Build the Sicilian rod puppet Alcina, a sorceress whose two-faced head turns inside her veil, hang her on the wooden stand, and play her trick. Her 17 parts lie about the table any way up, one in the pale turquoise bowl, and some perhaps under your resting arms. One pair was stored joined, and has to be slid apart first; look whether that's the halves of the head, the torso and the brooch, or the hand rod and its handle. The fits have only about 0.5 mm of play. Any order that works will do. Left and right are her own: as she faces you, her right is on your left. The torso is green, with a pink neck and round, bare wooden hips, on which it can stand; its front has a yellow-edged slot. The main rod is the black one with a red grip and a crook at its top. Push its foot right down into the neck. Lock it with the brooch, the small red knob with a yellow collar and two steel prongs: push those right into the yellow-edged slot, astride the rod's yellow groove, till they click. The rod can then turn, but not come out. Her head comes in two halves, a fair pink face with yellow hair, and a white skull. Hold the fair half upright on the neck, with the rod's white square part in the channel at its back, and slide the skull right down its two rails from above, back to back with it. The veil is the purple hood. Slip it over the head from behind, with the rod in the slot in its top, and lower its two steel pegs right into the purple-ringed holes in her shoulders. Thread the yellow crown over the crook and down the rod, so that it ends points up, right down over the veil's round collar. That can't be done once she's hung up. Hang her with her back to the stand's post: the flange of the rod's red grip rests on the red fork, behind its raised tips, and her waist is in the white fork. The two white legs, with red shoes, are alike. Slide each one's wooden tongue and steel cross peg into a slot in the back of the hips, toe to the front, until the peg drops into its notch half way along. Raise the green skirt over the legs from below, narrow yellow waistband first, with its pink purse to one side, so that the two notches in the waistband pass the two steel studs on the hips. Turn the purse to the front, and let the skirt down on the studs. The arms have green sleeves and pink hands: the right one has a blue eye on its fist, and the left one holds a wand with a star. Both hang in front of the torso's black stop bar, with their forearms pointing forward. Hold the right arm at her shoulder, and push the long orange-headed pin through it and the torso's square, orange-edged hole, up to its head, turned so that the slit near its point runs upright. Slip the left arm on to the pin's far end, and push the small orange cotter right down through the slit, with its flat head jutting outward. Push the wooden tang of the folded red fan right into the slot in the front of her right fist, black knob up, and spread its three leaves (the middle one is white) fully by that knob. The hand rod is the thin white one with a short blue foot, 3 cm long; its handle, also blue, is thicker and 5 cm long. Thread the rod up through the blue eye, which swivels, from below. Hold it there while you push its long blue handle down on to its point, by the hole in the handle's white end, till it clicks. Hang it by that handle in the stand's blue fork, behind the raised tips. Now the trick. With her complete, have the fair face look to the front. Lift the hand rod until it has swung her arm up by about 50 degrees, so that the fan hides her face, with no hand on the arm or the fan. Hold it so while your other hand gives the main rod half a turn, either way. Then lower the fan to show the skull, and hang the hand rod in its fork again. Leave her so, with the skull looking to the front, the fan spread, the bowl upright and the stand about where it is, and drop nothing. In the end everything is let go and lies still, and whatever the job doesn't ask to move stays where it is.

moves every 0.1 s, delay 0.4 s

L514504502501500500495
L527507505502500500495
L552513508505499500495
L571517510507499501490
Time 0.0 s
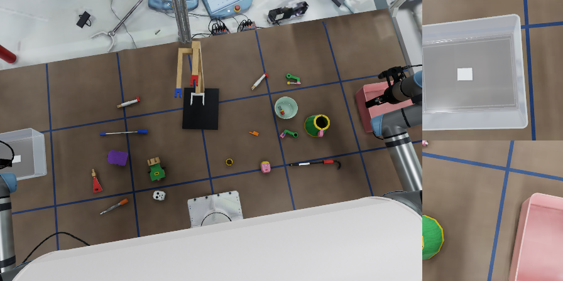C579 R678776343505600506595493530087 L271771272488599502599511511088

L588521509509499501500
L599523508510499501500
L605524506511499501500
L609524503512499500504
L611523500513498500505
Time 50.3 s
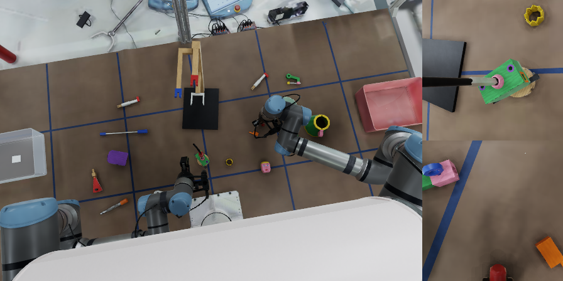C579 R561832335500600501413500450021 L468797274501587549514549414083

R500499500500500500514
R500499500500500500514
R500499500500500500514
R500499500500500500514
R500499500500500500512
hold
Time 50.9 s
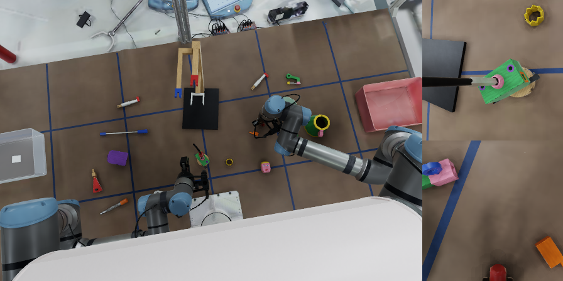C579 R561832336500600501413500450021 L468797274501587549514549414083

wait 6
R500493501
R500485501
R500471500
R501459500
R501465499
R501474499
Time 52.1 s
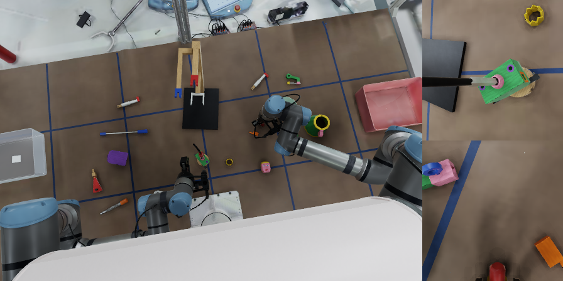C579 R561832336500600501413500450035 L468797274501587549514549414083

R501485499
R501493500
R501497500
hold
hold
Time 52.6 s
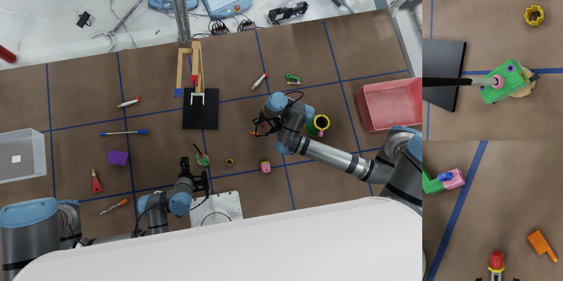C579 R561823336500600501413500450035 L468797274501587549514549414083

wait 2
R500492499500500500495
R501482498500500500495
R501468497500500500495
R502456496
R503470494
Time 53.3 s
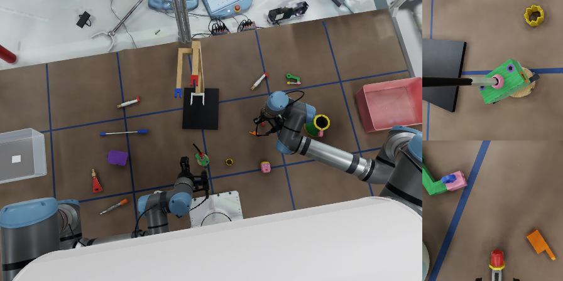C579 R561821336500600501413500451035 L468797274501587549514549414083

R504487493
R503498494
R502503496
R501503497
R500502497
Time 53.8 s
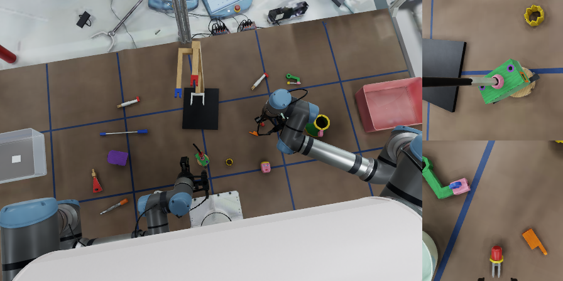C579 R561813335500600501413500451030 L468797274501587549514549414083

R500502498
hold
hold
hold
hold
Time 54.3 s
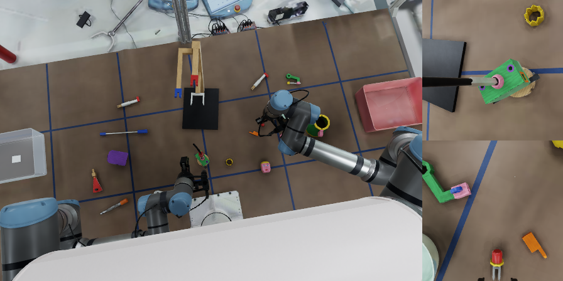C579 R562813334500600501413500451030 L468797274501587549514549414083

hold
R500505500
R501511499
R502517497
R503522496
R504524496
R504520497
R504520497
R504519497
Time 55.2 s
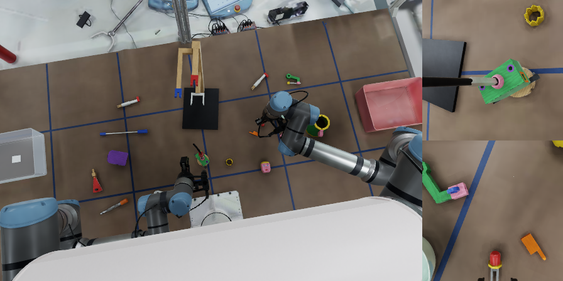C579 R562815333499600501413500450030 L468797274501587549514549414083

R504519497500499500500
R504519497
R504518497
R504517497
R503513498
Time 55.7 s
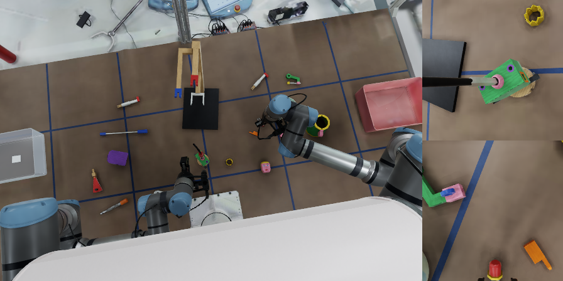C579 R562820332499600501413500450030 L468797274501587549514549414083

R503512499
R502511499
R502511500
R502511500
R502510500
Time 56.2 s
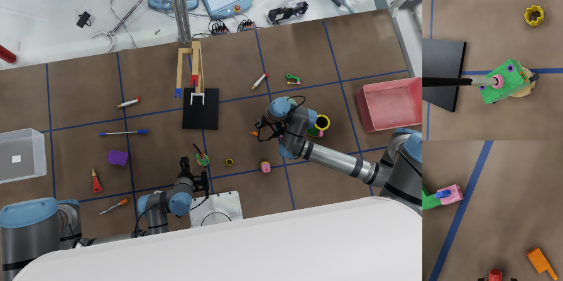C579 R563825331499600501414500449030 L468797274501587549514549414083

R501509500
R501509500
R501508500
R501507500
R501507500
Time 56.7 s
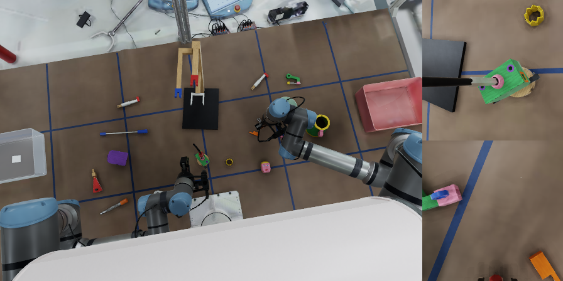C579 R563828331499600501414500449030 L468797274501587549514549414083

R500506501
R500506501
R500506501
R500506500
R501505500
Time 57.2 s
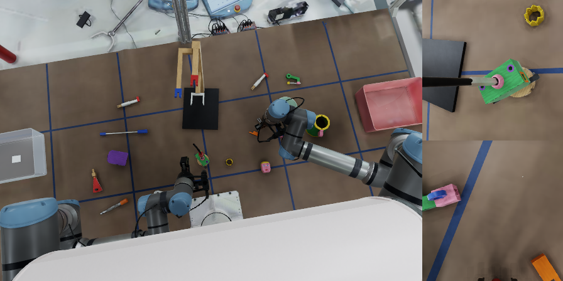C579 R564829330499600501414500449030 L468797274501587549514549414083

R501505500
R501505500
R501506501
R501506501
R500506501
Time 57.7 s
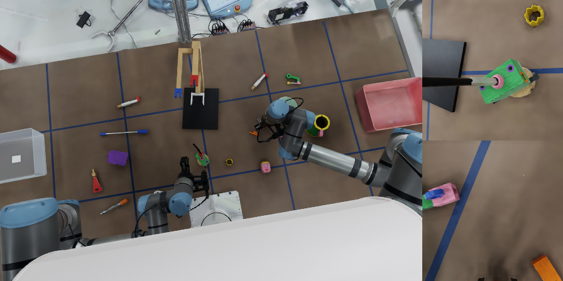C579 R563831331499600501414500449030 L468797274501587549514549414083

R500505500
R500504500
R501503500
R501502500
R501501500499500499469
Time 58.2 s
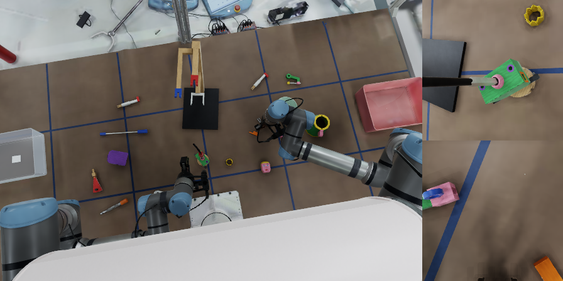C579 R564832331499600501414500449030 L468797274501587549514549414083

R501501500499500499469
R500501500499500499469
hold
R500500501500500500481
R501500501500500500484
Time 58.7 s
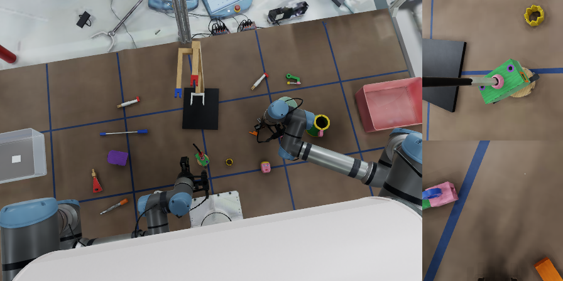C579 R564832331499600501414500450030 L468797274501587549514549414083

R501500501500500500484
R501500501500500500484
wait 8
R500487501500499500490 L500500499499497493500
R499473501500497501490 L500501498497495487500
R490458498501484503490 L499501496495490475500
R480445494501471506490 L499500495493487466500
R467448489501458508490 L499499494492484458500
R457454484502449509490 L499498494491482452500
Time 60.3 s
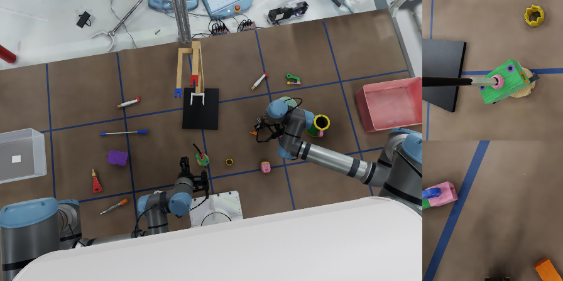C579 R564832330500600500414500449016 L468797274502587549516548414083

R446465480502444510490 L500499496490481450500
R438474477502441511490 L500500497490481450500
R432484472502439511490 L505505503491484458500
R427490469502438511490 L511510509493488467500
R423495466502438511490 L509509509495492478500
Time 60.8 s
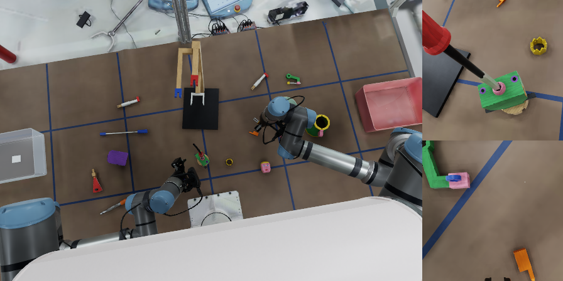C579 R559821329496600499430497429016 L468798273523586546539535415083

R421501464502439510490 L507508507497495487500
R418504459502439510490 L504504505499497493500
R415506455502439511490 L502502503500499496500
R418506453501444510490 L501501502
R422506452501450509490
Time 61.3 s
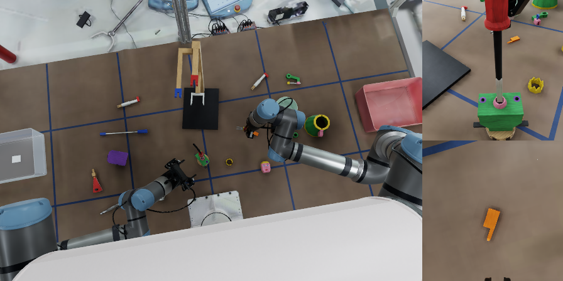C579 R537815320486599495492494401016 L470800273552573545562503422083

R434504456501463507490
R445502461501475504490
R458501468500485503490
R467500474500492501490
R478500482500496501490
